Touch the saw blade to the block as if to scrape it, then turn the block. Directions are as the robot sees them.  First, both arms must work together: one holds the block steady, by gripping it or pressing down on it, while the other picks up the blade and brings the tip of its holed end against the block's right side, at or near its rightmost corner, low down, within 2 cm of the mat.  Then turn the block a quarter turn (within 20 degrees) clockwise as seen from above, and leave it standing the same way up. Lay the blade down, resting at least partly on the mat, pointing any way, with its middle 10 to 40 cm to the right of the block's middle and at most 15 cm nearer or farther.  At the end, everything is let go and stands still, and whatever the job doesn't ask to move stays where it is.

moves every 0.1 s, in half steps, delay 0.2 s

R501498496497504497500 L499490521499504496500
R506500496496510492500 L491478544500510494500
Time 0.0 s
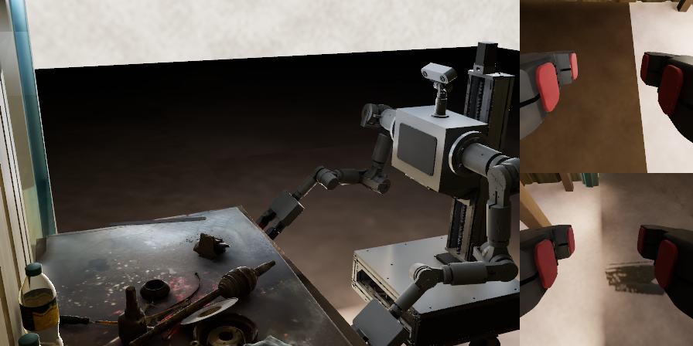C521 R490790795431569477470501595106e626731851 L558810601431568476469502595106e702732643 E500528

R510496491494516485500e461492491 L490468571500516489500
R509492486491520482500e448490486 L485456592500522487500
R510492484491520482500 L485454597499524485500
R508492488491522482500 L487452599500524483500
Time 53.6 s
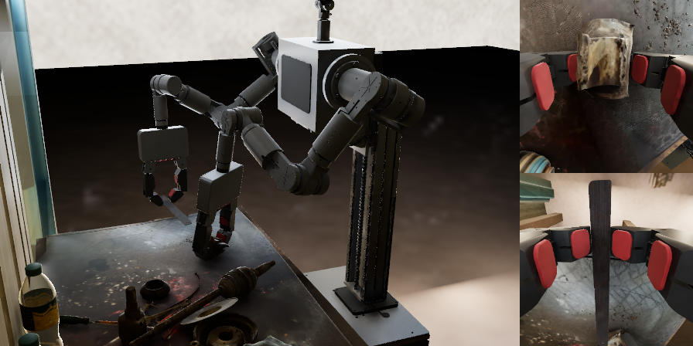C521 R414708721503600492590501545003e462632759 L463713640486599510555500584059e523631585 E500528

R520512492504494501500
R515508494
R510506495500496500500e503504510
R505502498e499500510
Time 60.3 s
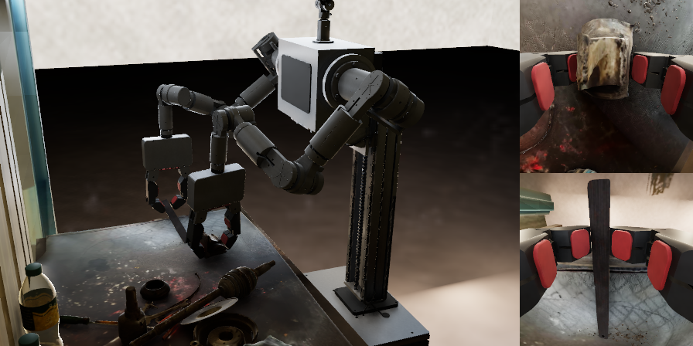C521 R414716723500600498592501539003e461631769 L463712639492599515587499549059e519627579 E500528

R497510501498502499500 L498500499500534500500e492490506
R497504501 L501500498500534500500
L500498500500534500500
L500498500500534500500
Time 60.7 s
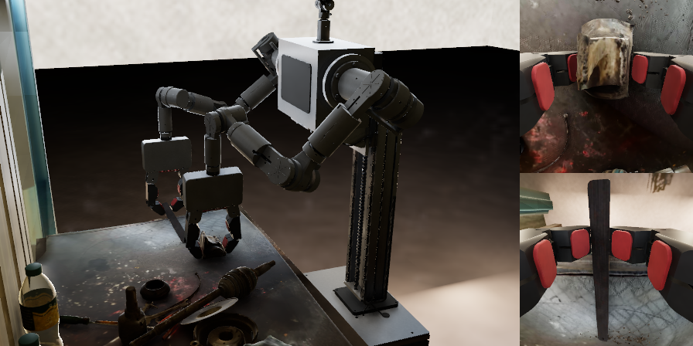C521 R414718724501600496593501537003e462632770 L463713637497599516597499526059e517624578 E500528

L501500498500534500500
L500500500500534500500
L500500500500534500500
L499498502500534500500
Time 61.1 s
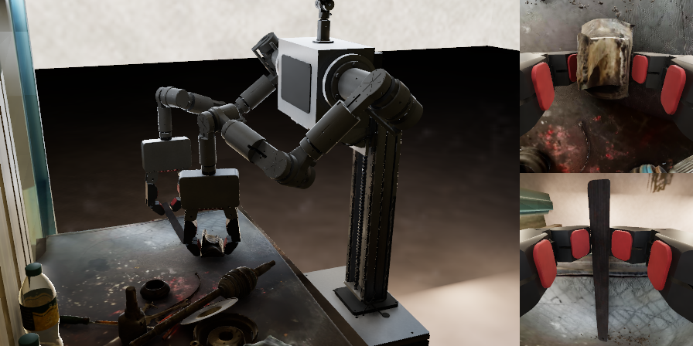C521 R414719724501600496593501537003e462632771 L463713637501599517600499500059e514620578 E500528

L499498502500536500500e489482520
L500500500500536500500e491484520
L500502500500534500500
L500502500500534500500
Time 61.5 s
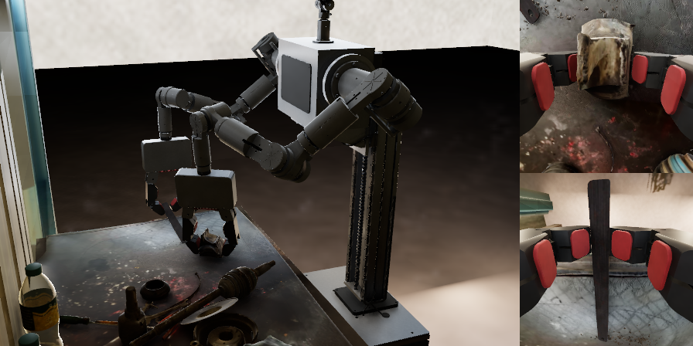C521 R414719724501600496593501537003e462632771 L463713638506599516596499473059e512616580 E500528

L499502502500534500500
L499500502500526500500
L500502500500518500500
L499500502500510500500
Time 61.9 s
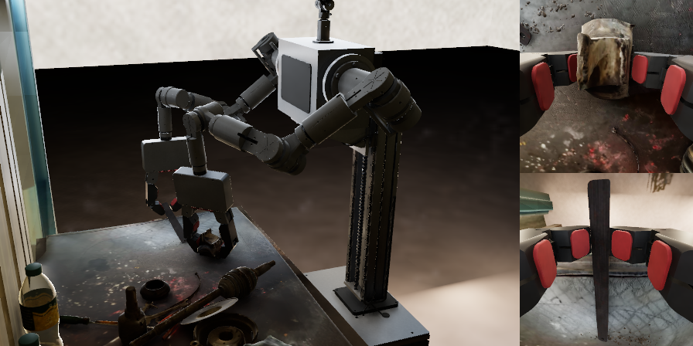C521 R414719724501600496593501537003e462632771 L463713638510598514587498451059e509611584 E500528

hold
hold
hold
hold
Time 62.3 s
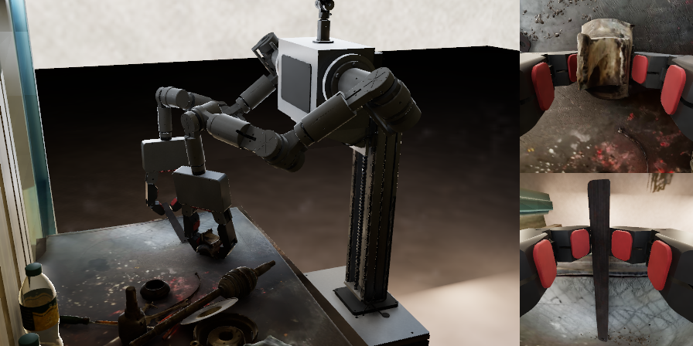C521 R414719724501600496593501537003e462632771 L463714638511598514584498445059e509609585 E500528

R500500500500500500540 L500500500500500500540
R500500500500500500540 L500500500500500500540
R500500500500500500540 L500500500500500500534
R502500501500500500540 L498498499500500500514
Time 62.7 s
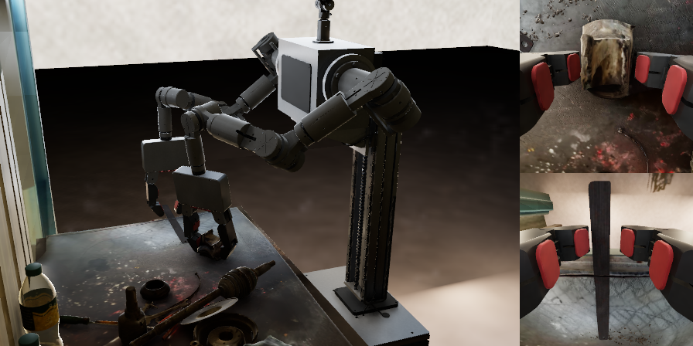C521 R413719724501600496593501537040e462632771 L463714638511598514584498445083e509609585 E500528

R500498500500500500540 L500498500500500500506
R500500500500500500540
R500500500500500500508
hold
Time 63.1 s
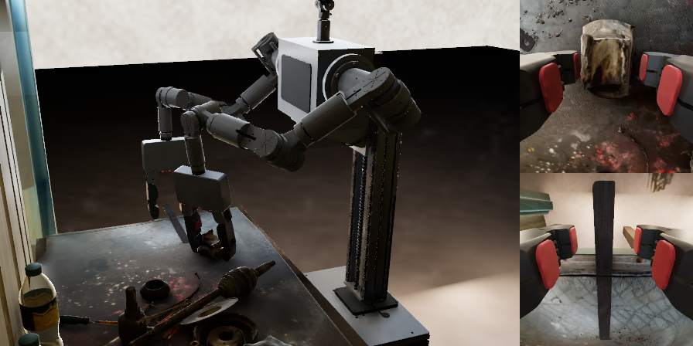C521 R414719724501600496593501537104e462632771 L463713638511598514584498445106e508609585 E500528

hold
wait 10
R500488500 L500486500
R500478500 L500472500
R500466500 L500452500
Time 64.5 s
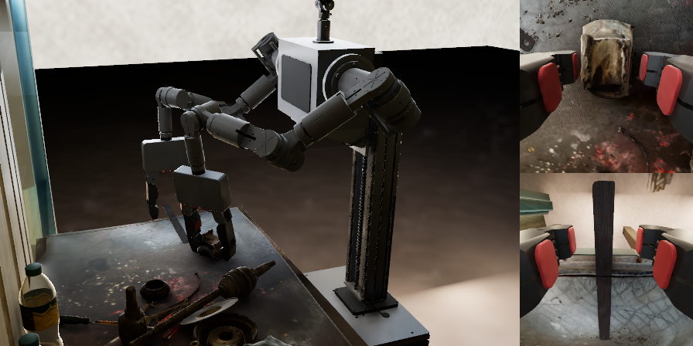C521 R414719724501600497593500537106e462632770 L463713638511598514584498445106e508609585 E500528

R498454499 L501438498
R498452506 L499432497
R496452511 L500432500
R493456519 L509440486
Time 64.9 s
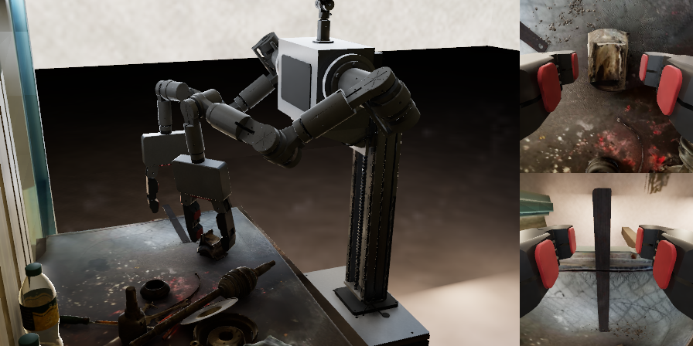C521 R414711725501600497593500537106e460630770 L463703638511598514584499445106e507605584 E500528

R492460525 L517448474
R490462528 L527464459
R489464532 L535478448
R491472526 L529486457
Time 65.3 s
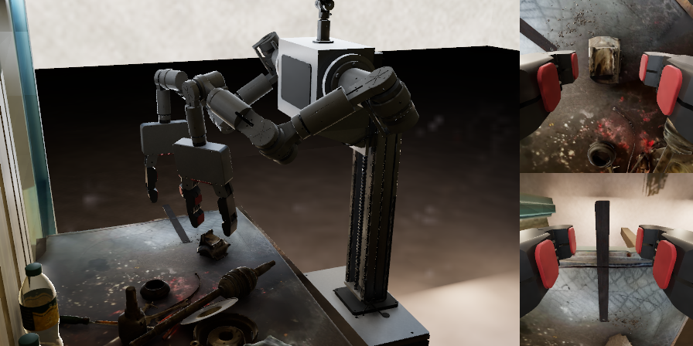C521 R413702729501600497593500537106e457627771 L465690635510598514583499445106e506602581 E500528

R494480519 L521488469
R497490509 L512494483
R499496504 L504500495e499494489
Le498492493
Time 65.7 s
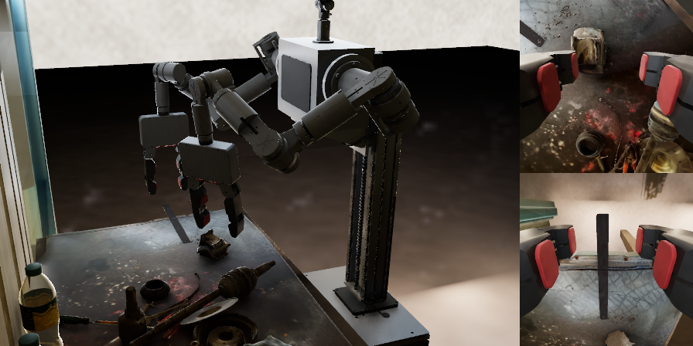C521 R411697734501600497593500537106e455624773 L470687627510599514583499445106e508605573 E500528

hold
hold
hold
hold
